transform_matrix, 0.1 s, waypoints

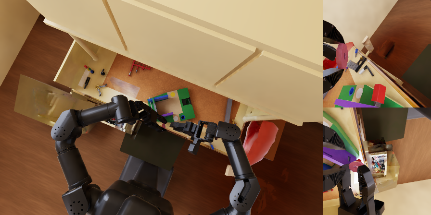R 438 -22 178, -17 73 -67, 16 69 71, 37. L 419 23 169, -12 -78 -61, 82 27 -50, 47. Camera 413 46 1126, 11 4 -99, 38 -93 0
right matrix: -0.973 0.157 -0.167 0.438 -0.014 0.687 0.726 -0.022 0.229 0.709 -0.667 0.178; gripper: 0.037
left matrix: -0.556 0.823 -0.116 0.419 0.561 0.268 -0.783 0.023 -0.614 -0.500 -0.611 0.169; gripper: 0.047

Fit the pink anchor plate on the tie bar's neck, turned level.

right matrix: -0.973 0.157 -0.168 0.437 -0.014 0.688 0.725 -0.022 0.229 0.708 -0.668 0.178; gripper: 0.039
left matrix: -0.623 0.777 -0.091 0.418 0.484 0.292 -0.825 0.034 -0.615 -0.558 -0.558 0.174; gripper: 0.003
